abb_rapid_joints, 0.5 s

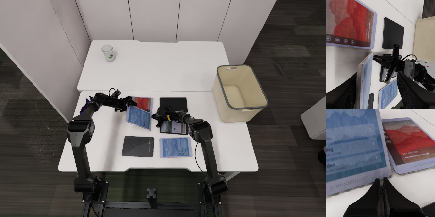R joints 19 147 -93 -86 -41 49, 477 14 10, 28 79 -54, 94 -33 0, 4. L joints 0 125 -90 -60 58 23, 474 145 139, 24 -72 -65, 7 -65 75, 57. Camera -152 -34 1096, 54 -1 -84, 1 -100 2
T_ROB_R: MoveAbsJ [18.5,146.8,-92.9,-85.8,-40.9,48.9], vmax, fine, tool0;
T_ROB_R: g_MoveTo 4.0;
T_ROB_L: MoveAbsJ [0.4,125.0,-89.6,-59.6,58.0,22.9], vmax, fine, tool0;
T_ROB_L: g_MoveTo 56.8;

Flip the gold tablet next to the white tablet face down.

T_ROB_R: MoveAbsJ [18.8,146.6,-92.2,-87.0,-41.3,49.8], vmax, fine, tool0;
T_ROB_L: MoveAbsJ [-6.0,125.3,-99.4,-58.6,61.3,8.2], vmax, fine, tool0;
T_ROB_L: g_MoveTo 49.7;
